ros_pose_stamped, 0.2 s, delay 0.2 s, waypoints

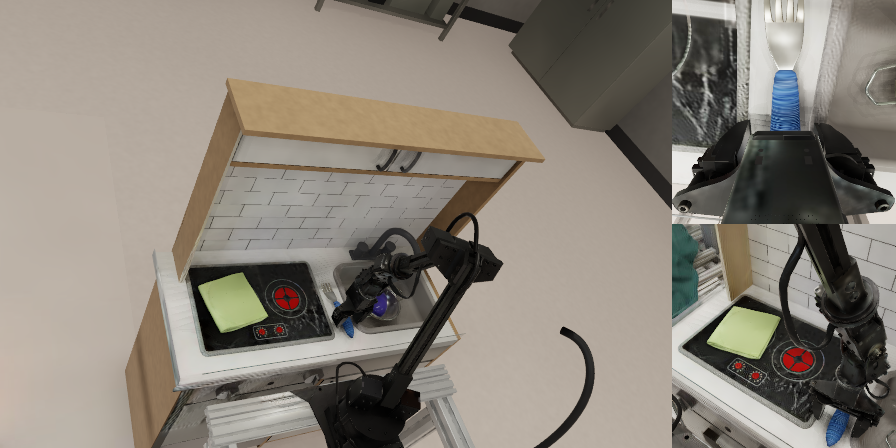R 223 -97 72, -3 1 -100, 12 -99 -1, 49. Camera -204 498 916, 53 -52 -67, -32 -85 41
pose: {position: {x: 0.2228, y: -0.0968, z: 0.0722}, orientation: {x: -0.998, y: -0.060, z: 0.013, w: 0.006}}
gripper: {position: 0.0492}

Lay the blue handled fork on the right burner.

pose: {position: {x: 0.2251, y: -0.1030, z: 0.0678}, orientation: {x: -0.998, y: -0.059, z: 0.009, w: 0.000}}
gripper: {position: 0.0491}
